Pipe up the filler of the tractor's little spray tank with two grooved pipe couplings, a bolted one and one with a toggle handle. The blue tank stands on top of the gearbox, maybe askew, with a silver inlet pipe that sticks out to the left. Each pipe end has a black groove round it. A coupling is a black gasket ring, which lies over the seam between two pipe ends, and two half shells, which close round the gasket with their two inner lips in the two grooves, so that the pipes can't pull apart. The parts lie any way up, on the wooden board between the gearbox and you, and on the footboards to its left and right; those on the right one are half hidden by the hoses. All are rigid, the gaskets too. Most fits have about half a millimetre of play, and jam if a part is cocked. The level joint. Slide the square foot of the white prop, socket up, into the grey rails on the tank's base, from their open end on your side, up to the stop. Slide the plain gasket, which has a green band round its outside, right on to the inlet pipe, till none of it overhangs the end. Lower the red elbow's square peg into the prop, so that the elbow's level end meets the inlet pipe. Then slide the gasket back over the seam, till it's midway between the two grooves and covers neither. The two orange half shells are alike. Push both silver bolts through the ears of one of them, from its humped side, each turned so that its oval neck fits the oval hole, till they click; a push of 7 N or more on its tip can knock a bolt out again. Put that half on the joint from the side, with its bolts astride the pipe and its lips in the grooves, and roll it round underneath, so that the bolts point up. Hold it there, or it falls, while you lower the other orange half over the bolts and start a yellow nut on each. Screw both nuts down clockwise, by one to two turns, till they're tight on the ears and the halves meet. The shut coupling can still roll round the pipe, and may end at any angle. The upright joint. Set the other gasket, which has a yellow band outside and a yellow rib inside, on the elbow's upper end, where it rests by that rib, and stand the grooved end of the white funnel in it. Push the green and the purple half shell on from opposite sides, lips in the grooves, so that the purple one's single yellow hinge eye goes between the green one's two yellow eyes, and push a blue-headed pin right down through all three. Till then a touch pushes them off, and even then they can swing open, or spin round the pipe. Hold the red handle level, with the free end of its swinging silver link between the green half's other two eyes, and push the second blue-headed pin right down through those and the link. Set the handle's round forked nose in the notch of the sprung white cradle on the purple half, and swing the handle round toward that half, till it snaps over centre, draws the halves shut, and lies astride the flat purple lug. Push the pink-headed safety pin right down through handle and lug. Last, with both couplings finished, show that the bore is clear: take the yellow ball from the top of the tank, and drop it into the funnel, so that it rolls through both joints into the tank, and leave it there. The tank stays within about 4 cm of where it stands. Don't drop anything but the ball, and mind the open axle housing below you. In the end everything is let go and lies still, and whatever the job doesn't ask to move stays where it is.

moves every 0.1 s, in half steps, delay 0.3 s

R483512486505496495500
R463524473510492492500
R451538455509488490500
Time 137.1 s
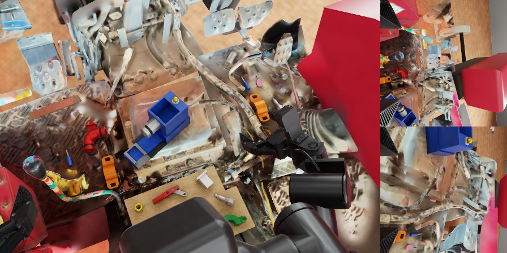C564 R547741373452557567579496561103e584732254 L426640294479556580597502524103e461622168

R450542451511486488500e536454426
R452542451511486490500e552448437
R463550442504488491471
R466550436502490492471
R469546439501492494475e541448458
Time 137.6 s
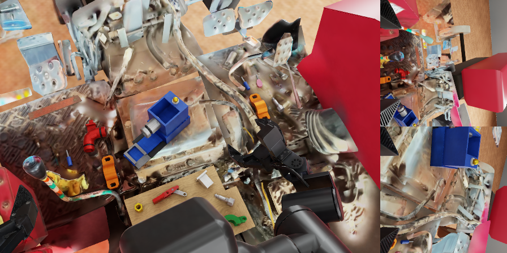C564 R536746366450552569572480567103e587725241 L426640294479556580597502524103e461622168

R477544435493496502460e541448465
R481542427486498507463
R485538433486502507471
R480532438486506509486e517456471
R479526443485506511495e529458482
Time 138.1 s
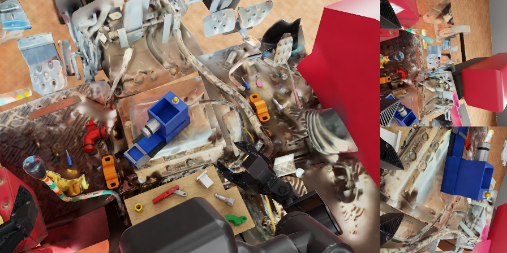C564 R529756351447553566568480570052e595714230 L426640294479556580597502524103e461622168

R478522447487502509500
R483516459490502506500
R490512473493502504500e526478502
R491508479495502503500e536478513
R489510479498500501500
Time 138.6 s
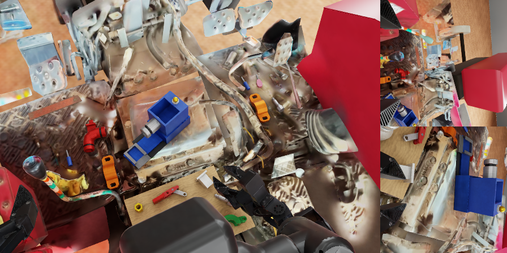C564 R524762338445556563572493569038e597706224 L426640294479556580597502524103e461622168

R489508479495502503500
R494510484e522488511
R493506488497502503500e529488517
R491504486
R495508486496500501500
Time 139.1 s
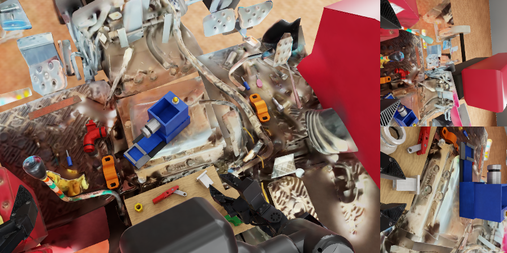C564 R522763335446556562574497567038e601702224 L426640294479556580597502524103e461622168

R495508486
R496504493e516494512
R499502496e516494512
hold
hold
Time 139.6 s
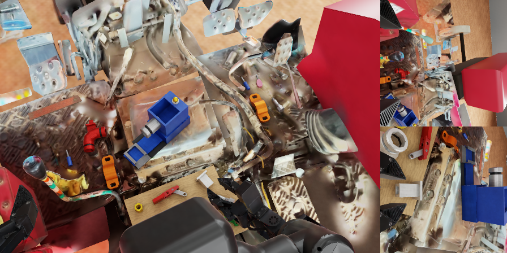C564 R520764332445556562574500567038e604701226 L426640294479556580597502524103e461622168

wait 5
R494508507500502502500
R488516514
R483516519
R485512519
R488508518e504522526
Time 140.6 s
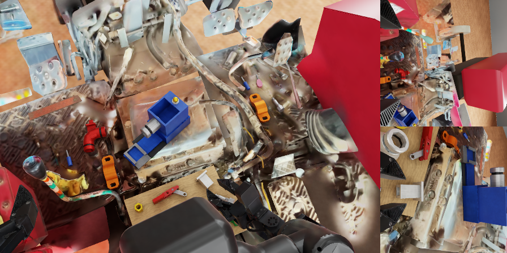C564 R520766333445556561574500567038e605702228 L426640294479556580597502524103e461622168

R490508514e506516524
R489506510
R492506508
R492504508
R494506509
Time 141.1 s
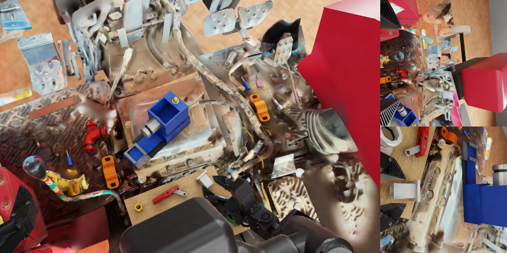C564 R517769336445556562575500567038e605707233 L426640294479556580597502524103e461622168

R494504509
R497502505500500500462
R497500503500500500462
R500500502500500500472
R500500502500500500476
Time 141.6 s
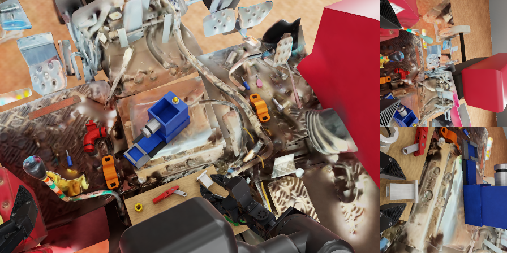C564 R515770337445556561574500567028e604709234 L426640294479556580597502524103e461622168

R500500502500500500475
R500500502500500500475
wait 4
R500480500
R500462500
R498454501507494496490
R498460501511486490490
R496476499516480485490
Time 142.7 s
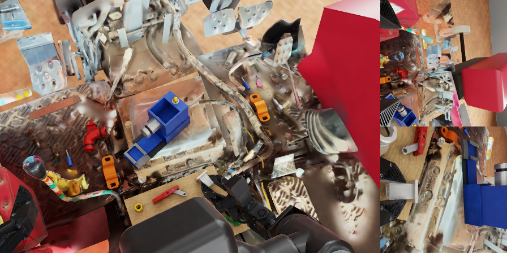C564 R515767337445557561575501567026e605709236 L426640294479556580597502524103e461622168

R493484502521474480490
R490494498521472480490
R488492499523472481490
R486494497521474480490
R486494499521474480490
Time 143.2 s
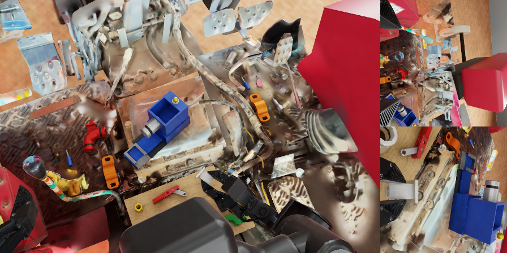C564 R515762338442556559560480577026e613706243 L426640294479556580597502524103e461622168

R484490500521472480490
R482490500523472481490
R482488500523474481490
R482490500523474483490
R479486501523472483490
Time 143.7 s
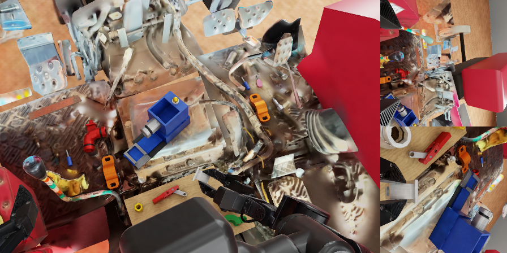C564 R512761338439556557535455582026e620702257 L426640294479556580597502524103e461622168

R480490499523472481490
R479490501525474481490
R478488499523474483490
R477488501523474483490
R477486503525474481490e496498540
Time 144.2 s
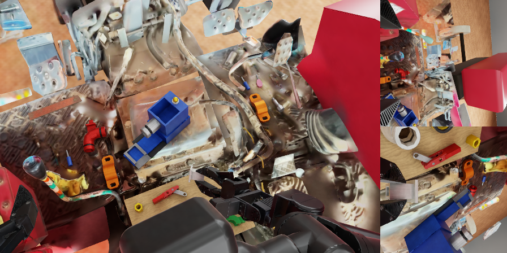C564 R508759339436555554507434575026e624699272 L426640294479556580597502524103e461622168

R477488503525474481490e496502534
R479490503523476483490
R479488503525476481490
R477486503525476481490
R477488503523476481490
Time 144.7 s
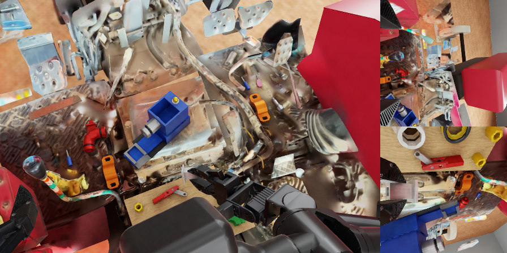C564 R503757340434555551479421558026e624698283 L426640294479556580597502524103e461622168

R478488505525476481490
R476488505525476481490
R476488505525476481490
R478486507525478481490
R478488507526478479490
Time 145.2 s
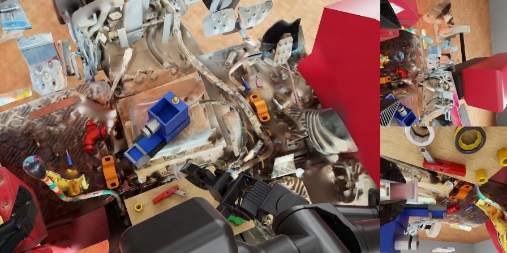C564 R498755341434556549454417532026e622699290 L426640294479556580597502524103e461622168

R476488506526478479490
R477486509523478481490
R477488509523478481490
R477488511526478479490
R476490506524478477490
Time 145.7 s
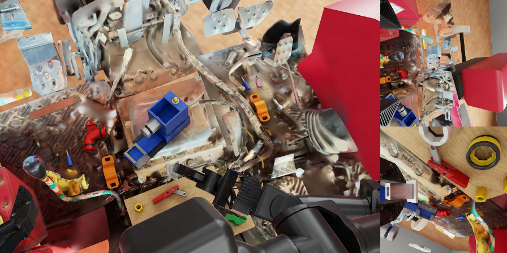C564 R493753342435559548435424503026e619702295 L426640294479556580597502524103e461622168

R475488508524478479490
R473488510526478479490
R475492510524480477490
R471492509522478477490
R470492511524478479490
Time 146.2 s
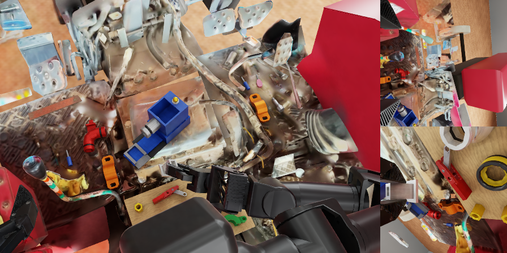C564 R488752343438562548422442474026e613705302 L426640294479556580597502524103e461622168

R470492513524478479490
R469498509522478477490
R465496510522478477490
R463498509520478476490
R476496506512486486490
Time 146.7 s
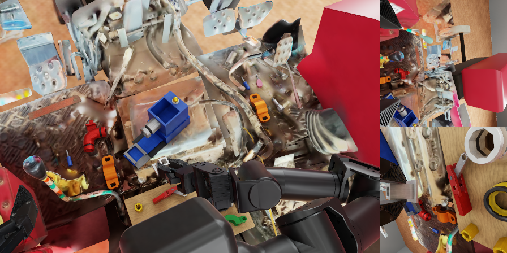C564 R482752345443566549420468450026e604710310 L426640294479556580597502524103e461622168

R478496507511490490490
R480504505512488486490
R476502505509488488490
R481500504509490490490
R483500502506492491490
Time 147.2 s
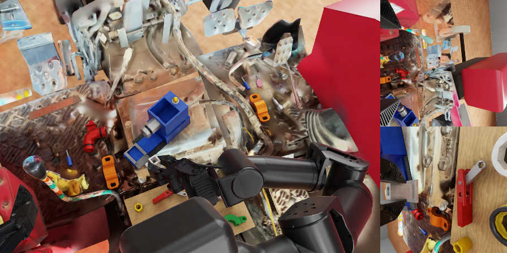C564 R476753346447569549424487436026e593713318 L426640294479556580597502524103e461622168

R485502503506492493490
R487502503506494493490
R487502503506494493490
R489500502503494495490
R496500501
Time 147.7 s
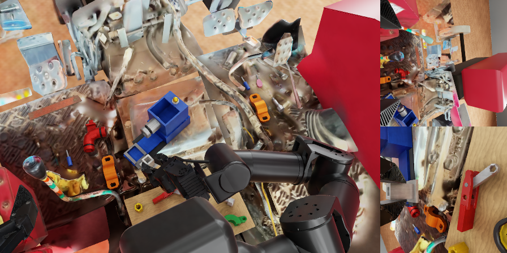C564 R472754347449570550428497431026e586713322 L426640294479556580597502524103e461622168

hold
hold
hold
hold
R498502501
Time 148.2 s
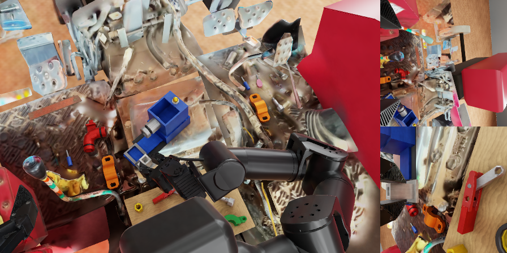C564 R471754347450571549430500429026e583713323 L426640294479556580597502524103e461622168

R495504503501500502490
R493504502
R496504501
R495502503
R495502505
R492500506
R492500508
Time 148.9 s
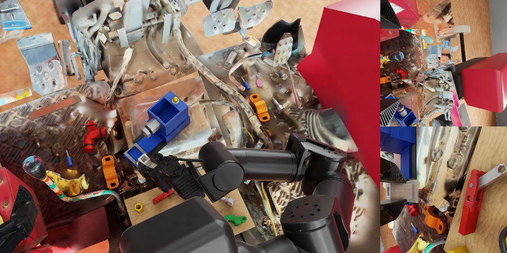C564 R470754348449570550430500429026e583714323 L426640294479556580597502524103e461622168

R492502508
R495502505
R495500505
R492500506
R489502510
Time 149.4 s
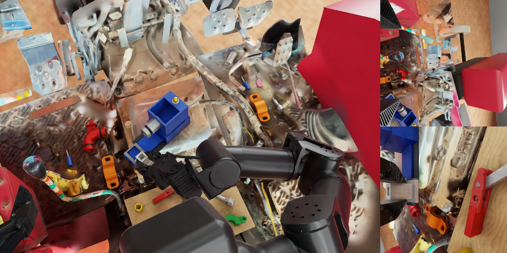C564 R468754350449570550430500429026e581714324 L426640294479556580597502524103e461622168

R494502507
R495502505
R492502506
R492502508
R495502505
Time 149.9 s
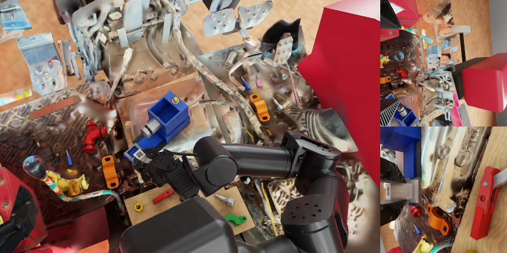C564 R466754352449570550430500429026e579714325 L426640294479556580597502524103e461622168

R495502505
R492500506
R492500508
R495502505
R494502507
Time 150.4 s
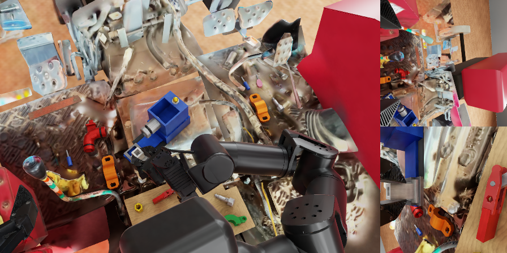C564 R464754353449570550430500429026e577714326 L426640294479556580597502524103e461622168

R492500508
R492500508
R495500505
R497502503
R497502503
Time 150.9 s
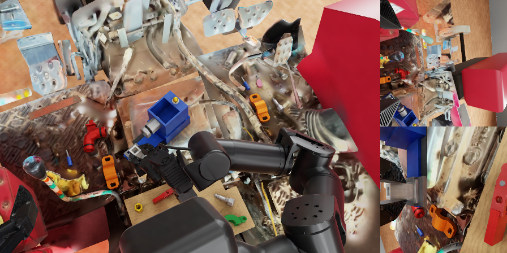C564 R462754355449570550430500429026e576713326 L426640294479556580597502524103e461622168

R497500503
R497500503
hold
hold
hold
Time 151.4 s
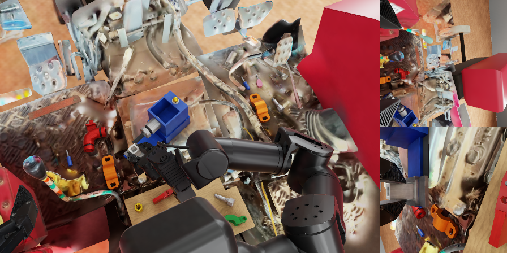C564 R462754356449570550430500429026e575713327 L426640294479556580597502524103e461622168

hold
R498502501500500500517
R500502502500500500517
R500500502498500500515
R500500500498500500507
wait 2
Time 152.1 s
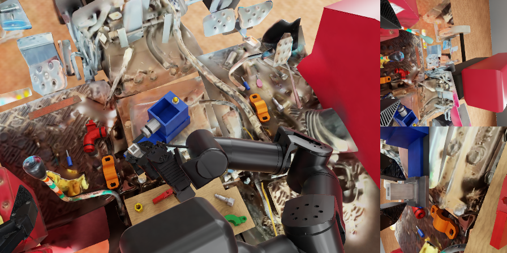C564 R462755356449570550430499429040e574713327 L426640294479556580597502524103e461622168

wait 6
R506492493 L515512506496508501500
R511484488 L528524511492518500500
R514476483 L540542520488526499500e430484508
R519474482 L547552528486530499500e421478514
R513480487 L536540521488524499500
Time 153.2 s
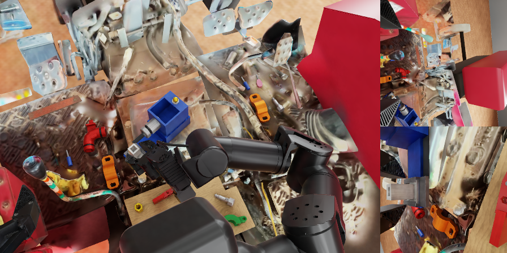C564 R463753355450571550430499429042e575713327 L428642294483557580598503518103e458621168

R521474489497502505500 L534542521490524500488
R531462489492504508500 L539550526490528500488
R529464493492504506500 L536550523490524498490
R533460510492504508500 L532548522490522498483
R540454522487504511500 L533554524492524498487e455478532
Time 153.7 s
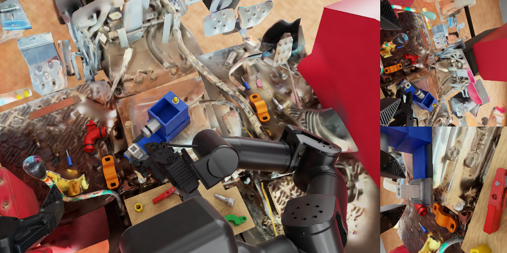C564 R468746351448571548429495430042e581710327 L437653301501565576600504495096e444617172

R545450534489506512500 L536558523492526498490e452478536
R542452537489506512500 L537562519490526500486
R544454538489506512500 L538564522490526500489
R545456542491506510500 L538566522492526498492
R545460544489504510500 L539568518492526498488
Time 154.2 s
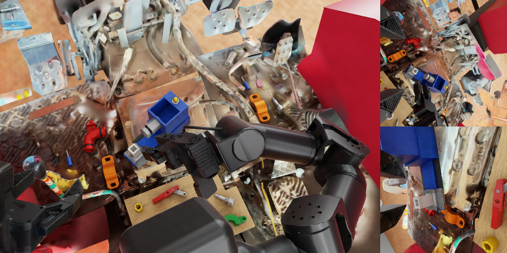C564 R477736355443571541428481434042e593703326 L445665307516569571597504474077e431612180

R545462544489504510500 L542568514492526498490
R548460549489506510500 L542570514492526498493
R530478530494504507500 L527546507492516498500
R532480530494504509500 L526548502492514498500
R539474528488502514500 L531556508496520499500e452502561
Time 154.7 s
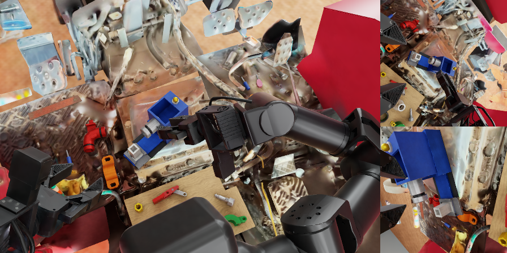C564 R487725365437569535429466439042e604692324 L454680313531572562588503453061e418609193

R553466546488506514500 L540570506494526499500e444504577
R534482529492504506500 L528546503494516499500
R534482529492504506500e515484489 L527548498494514499500
R540474530487502513500 L534556502496522501500
R553468546486504517500 L542570498492524498500
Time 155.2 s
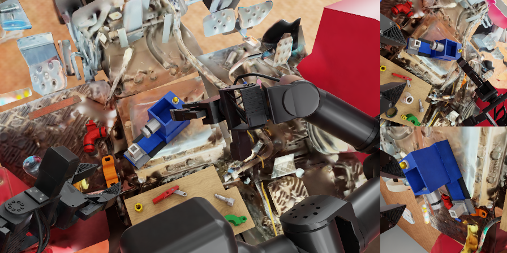C564 R496719373432566532431455444042e612684320 L461692314540574554580501440061e409607208

R536482529492502508500 L525548498494514499500
R527488523495502505500 L524548495494514499500
R522484518492500508500 L533556498498522501500
R530480528491502510500 L538570495496524501500
R520486519497502505500 L524546494494514499500e482518559
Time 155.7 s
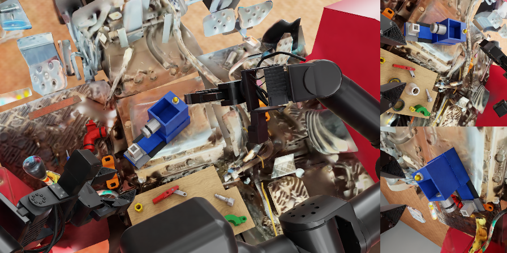C564 R504713378425561525436443449042e616680318 L468704315547575546568501427061e403608224

R508494510 L525546490494516499500e484520558
L534554494498522500500
L538568487496524499500
L523546489496514499500
L526544488496514499500
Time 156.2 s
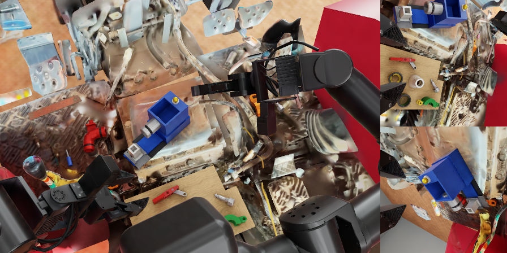C564 R508710382423559524438438452042e616678318 L476717315554576535554501416061e400612240

L533552490498522500500
L538566480496526499500
L538568478496526499500
L539568476497526497500
L539566476497526497500
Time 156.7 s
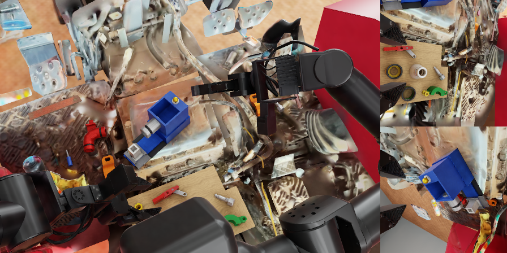C564 R508710382423559524438438451042e616678318 L483729312560576524537500407061e400618257

L540566473497524497500
L540566471499526496500
L538566472499526496500
L536564472497524495500
L534556471497522495500
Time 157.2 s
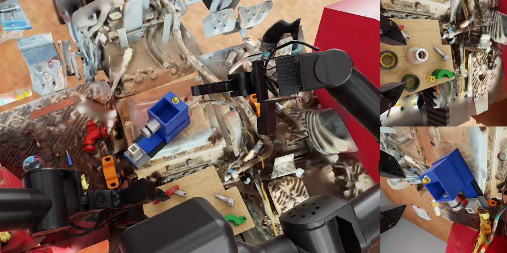C564 R508710382423559524438438451042e616678318 L493745307566575509514500401061e403630274

L527548474499518496500
L524538479499514498500
L516526485499508498500
L513520489500508498500e496532507
L511520490500508498500
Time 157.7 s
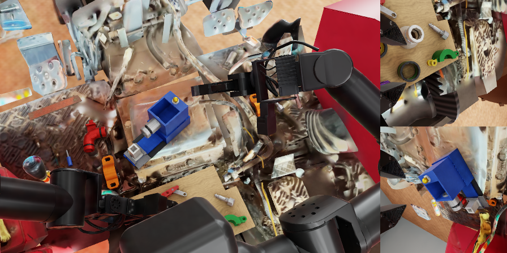C564 R508710382423559524438438451042e616678318 L500758301568573497496499400061e406642285

L512516493499506498500
L508514494499506498500
L508510494500506498500
L508512494e492522500
L508510494500504498500e490524498
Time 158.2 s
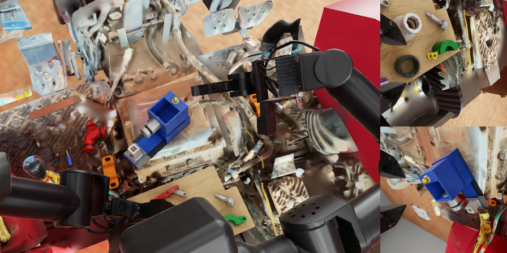C564 R508710382423559524438438451042e616678318 L502762299569572493490499401061e407649288

L508508494
L505508497500502498500
L502504499
hold
hold
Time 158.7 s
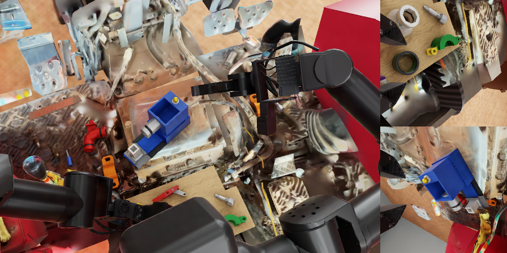C564 R508710382423559524438438451042e616678318 L503765297570571491487500401061e406653288

hold
L514506501
L524512502
L527516498
L521518497
L513514497e494530499
L511512498e489530495
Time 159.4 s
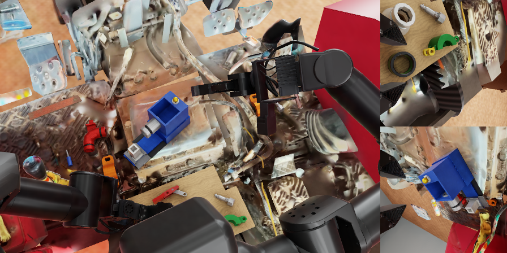C564 R508710382423559524438438451042e616678318 L507767298570571491487501401061e408655290

L513508499
L513510499
L511512498
L507508498e493520496
L504506499e489520493
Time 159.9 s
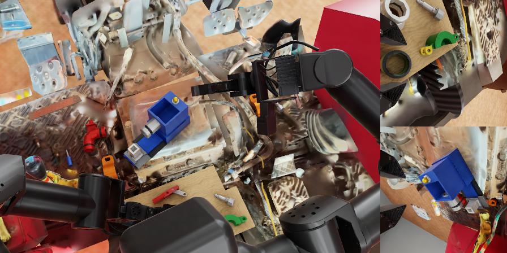C564 R508710382423559524438438451042e616678318 L510770297570571491487500401061e408661291

L508504500
L504504499500502498460
L500502500500502500460
L500500500500500500460
L500500500500500500460
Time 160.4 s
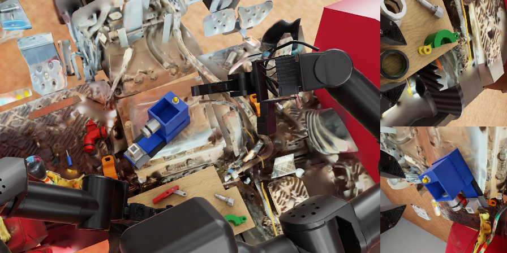C564 R508710382423559524438438451042e616678318 L512771297570571490486501401052e408664291

L500500500500500500460
L498500500500500500460
hold
hold
hold
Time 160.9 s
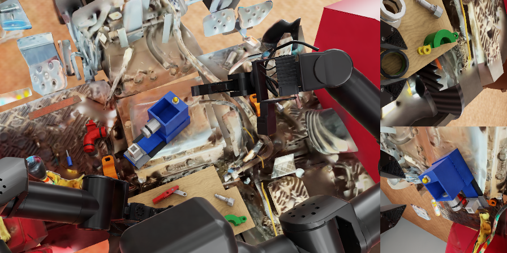C564 R508710382423559524438438451042e616678318 L511771297570571490486501401047e408663290

hold
L500482498
L500464498
L501450502510504500490
L499446504520510501490
L499454506528516503490
L495464511532518504490
L494472517534520504490e496466491
L491476520534520504490e497470489
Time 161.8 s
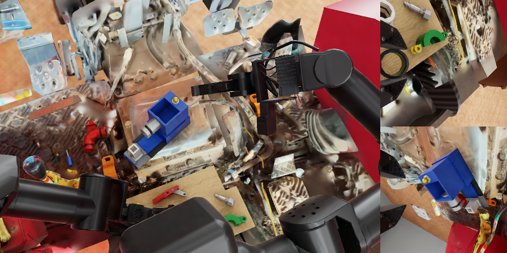C564 R508710382423559524438438451042e616678318 L511761296569572494479512403047e406655289

L489474528532518504490
L484478531532520504490
L481480537534520506490
L478482538533520508490
L477482544533520508490
